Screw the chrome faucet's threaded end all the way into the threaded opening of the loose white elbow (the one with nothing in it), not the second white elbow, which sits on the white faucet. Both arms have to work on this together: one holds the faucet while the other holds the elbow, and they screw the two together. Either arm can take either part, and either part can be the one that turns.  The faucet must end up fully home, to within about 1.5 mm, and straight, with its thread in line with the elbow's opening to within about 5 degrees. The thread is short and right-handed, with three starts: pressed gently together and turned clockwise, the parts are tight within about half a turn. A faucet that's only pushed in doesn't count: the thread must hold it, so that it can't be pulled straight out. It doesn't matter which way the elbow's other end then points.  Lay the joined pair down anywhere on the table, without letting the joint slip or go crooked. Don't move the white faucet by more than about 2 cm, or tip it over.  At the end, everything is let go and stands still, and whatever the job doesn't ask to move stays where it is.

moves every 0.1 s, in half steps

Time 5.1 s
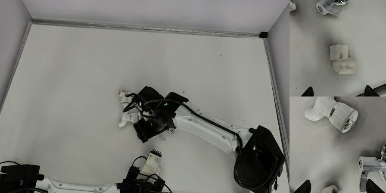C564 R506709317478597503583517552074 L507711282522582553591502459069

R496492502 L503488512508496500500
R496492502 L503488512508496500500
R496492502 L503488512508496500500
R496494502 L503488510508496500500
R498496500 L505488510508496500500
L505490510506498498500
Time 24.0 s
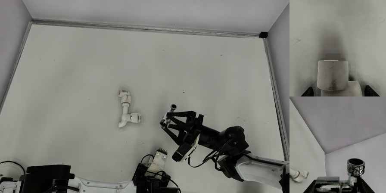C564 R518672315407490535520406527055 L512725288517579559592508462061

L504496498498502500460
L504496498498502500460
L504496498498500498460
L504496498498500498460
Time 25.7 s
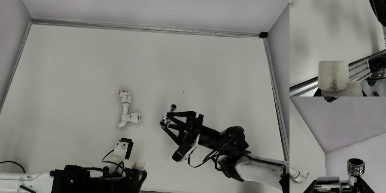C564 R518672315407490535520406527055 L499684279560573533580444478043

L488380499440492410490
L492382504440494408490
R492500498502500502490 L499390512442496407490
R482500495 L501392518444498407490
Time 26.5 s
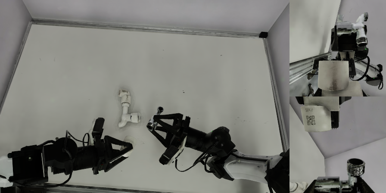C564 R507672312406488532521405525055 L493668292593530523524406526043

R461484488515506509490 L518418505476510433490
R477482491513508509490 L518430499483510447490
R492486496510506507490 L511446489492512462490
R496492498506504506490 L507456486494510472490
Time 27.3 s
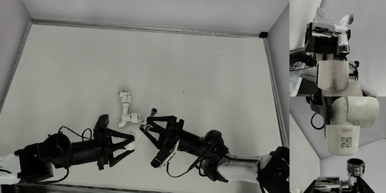C564 R503670311407484534524405520055 L496661294597511521503406534043

L499480486499508488490
L499480486499508488490
L501480486501508488490
L501480486501508488490
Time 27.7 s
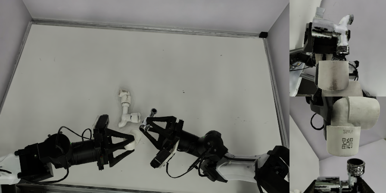C564 R503670311408482534525405519055 L496661294597511521503406535043

L499480486501508488490
L499482486501508488490
L499482486501508488490
L499482486501508488490
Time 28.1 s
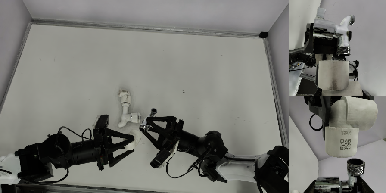C564 R503670310408482534526405518055 L496661294597510521503406535043

L501480486499508488490
L501480486499508488490
L501482488499508490490
L499482490501508490490
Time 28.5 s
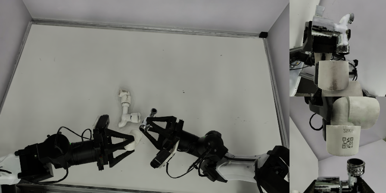C564 R503670310408482534526405518055 L496660294598509520502406535043

L499484490502506492490
L500484492502506492490
L500486492502504492490
L500486492502506492490
L500486492502504492490
L500486492502504492490
L500486492502504492490
R496504496 L500484492502504492490
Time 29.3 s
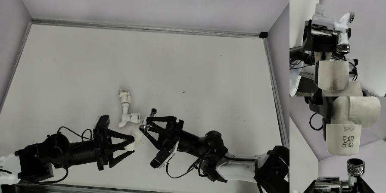C564 R503670310408482534526405518055 L496660294598509519502406535043

R492506493498500498490 L500486492502504492490
R492506495 L500486492500504492490
R490506495496500498490 L500488492500504494490
R490508497 L500488492500504494490
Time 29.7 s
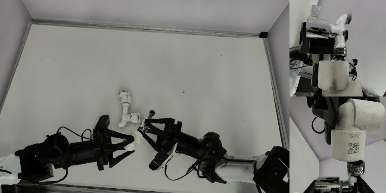C564 R501670309407482533525405519055 L496660294598508519501406535043

R492508496 L500488494500504494490
R494508498 L500488494500504494490
R498504502 L500488492500504494490
R500504504 L500488494500504494490
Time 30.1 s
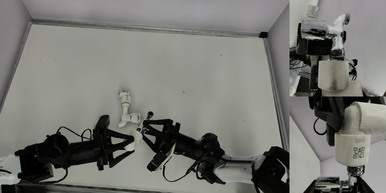C564 R500671308407483534525405520055 L496660294598508519501406535043

L500488494500504494490
L500488494500504494490
L500488494500504494490
L500488494502504494490
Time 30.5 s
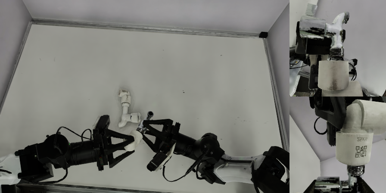C564 R500671309407483534525405520055 L496660293598508518501406535043

L500490494502504496490
L500494496
L500494498
L500496498
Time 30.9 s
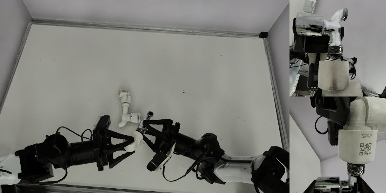C564 R500671309407483534525405520055 L496659293598507517500406535043

L500496498
L500496500
L500496500
L500494500
L500496500
L500496500
L500496500
L498496500
L500496500
L500496500
L500496500
L498496500
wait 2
R500498498
R500498496 L498496500
R500498496
R500498494
R500496492
R497496490
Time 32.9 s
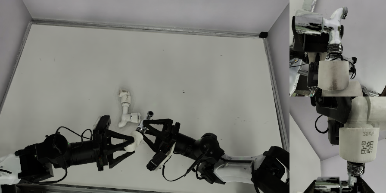C564 R500672309408484535525405520055 L496659293598506517500406535043

R497494486
R495494484
R495492484
R497490484
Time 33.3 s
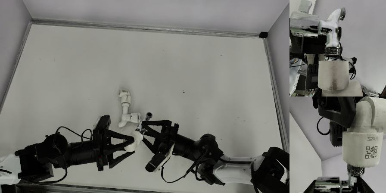C564 R499672308407484535524405521055 L496659293598506517500406535043

R497488484
R497486484
R497484484
R499482484
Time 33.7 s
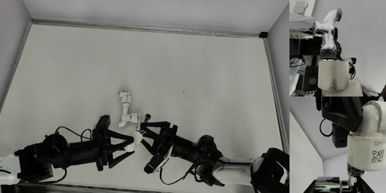C564 R498673307407485535523405522055 L496659293598506517500406534043

R499480484
R499478484
R499480482
R499480482
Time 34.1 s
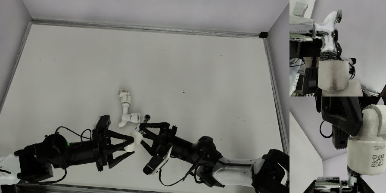C564 R498672306408485535523405522055 L496659292598506517500406534043

R499478480
R497478478504496504490
R499478478504496504490
R499478480506494504490
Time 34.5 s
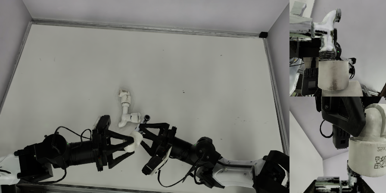C564 R498672306408486537523405522055 L496658292599506516500406534043

R499478480506494504490
R499478480506494504490
R499478480506494504490
R499478480506494504490
R499478480506494504490
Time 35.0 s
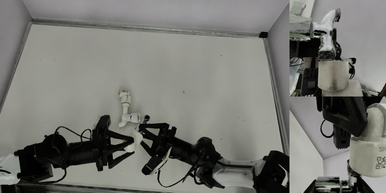C564 R498673306408486537523405522055 L496658292599506516500406534043

R499476480506494504490
R501476480506494506490
R501476480506492506490
R499476480506492506490
R499476480506492506490
R499476480506492506490
R499476480506492506490
R499476480506492506490
R501476480506494506490
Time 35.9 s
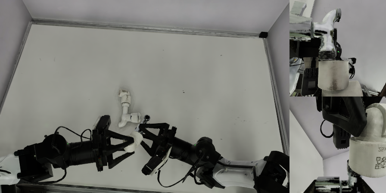C564 R498672306408486537523405522055 L496658292599505516500406534043

R501478482504494506490
R500500500500500500490
R500500500500500500490 L500502504
L500504504
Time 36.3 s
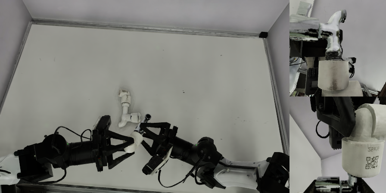C564 R498670306409485538524405521055 L496658292599505515500406534043

L500504504
R500502498 L498502504
R502500496 L498500502500500500490
R502500496 L496502504
R504500494 L496502504
R504500492 L496502506
R503500490 L496500506
R503500488 L496500506
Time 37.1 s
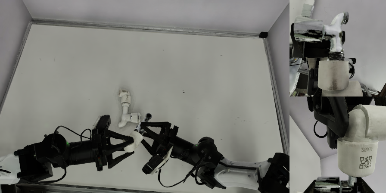C564 R498670307409484539525405520055 L496658292599505515500406534043

R501502486 L496500504
R501504486 L498502504
R499504484 L498504502
R499504484 L500504502
